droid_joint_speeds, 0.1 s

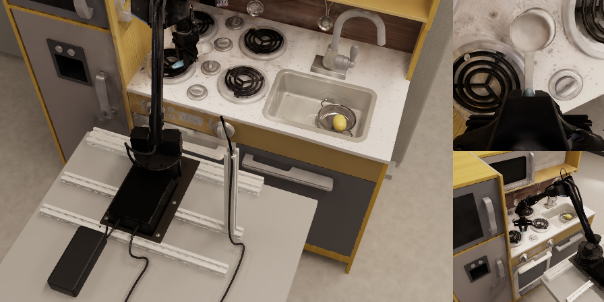R joints 15 35 4 0 51 46, 359 95 136, -1 0 -100, -51 -86 1, 16. Camera -637 -380 1186, 57 21 -79, 34 -94 0

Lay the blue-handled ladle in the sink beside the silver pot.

[-0.29, -0.04, 0.11, 0.01, -0.09, -0.80, 1.00]
